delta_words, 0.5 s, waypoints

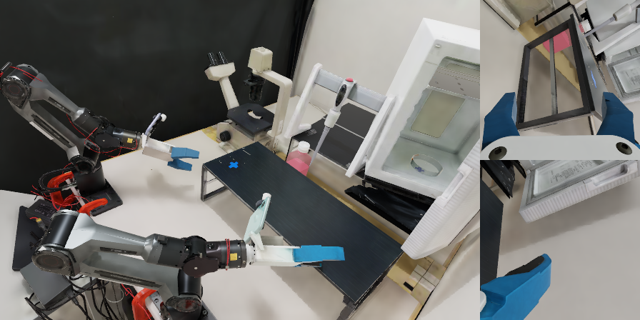R 261 562 399, 99 -2 14, 4 -92 -40, 91. L -83 658 821, 97 24 10, 26 -87 -41, 90. Camera 793, 7 61 79, 99 -12 0

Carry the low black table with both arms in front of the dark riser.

R left 3 down 41 near 15 tipnear 20 cw 1 tipleft 4 close 1 L right 16 up 16 near 66 tipnear 19 cw 6 tipright 1 close 1
